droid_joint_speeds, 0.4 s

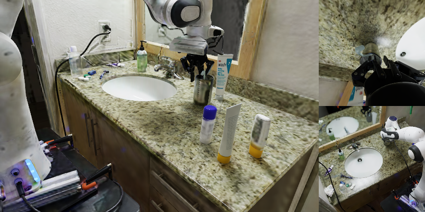R joints -4 21 -8 -110 8 139 -26, 643 -125 94, 17 2 -98, -14 99 0, 33. Camera -89 -585 377, 67 60 -43, 68 -74 2

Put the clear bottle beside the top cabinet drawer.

[0.13, -0.29, 0.02, -0.13, -0.10, -0.10, 0.21, 0.45]
